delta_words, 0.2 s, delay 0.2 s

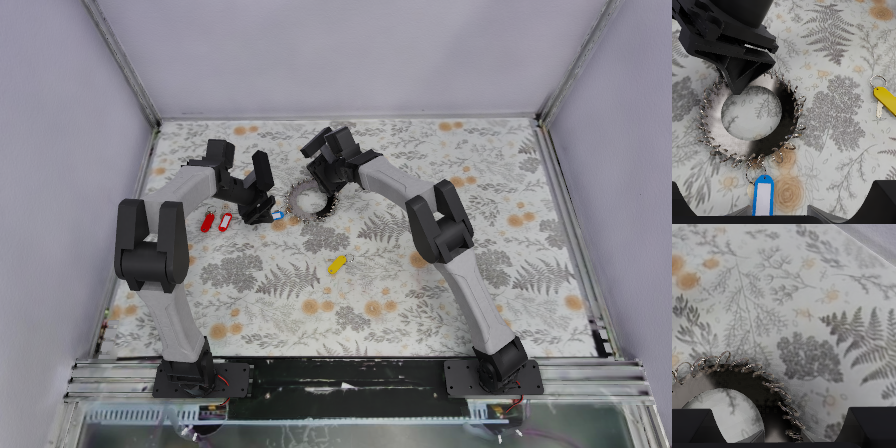R -43 961 673, -53 73 43, 64 0 77, 29. L -188 913 564, 67 72 18, 26 1 -97, 48. Camera 974, -2 87 50, 100 2 0

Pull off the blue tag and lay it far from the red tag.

R up 3 away 1 tipaway 0 close 29 L left 7 down 22 away 7 tipnear 1 cw 1
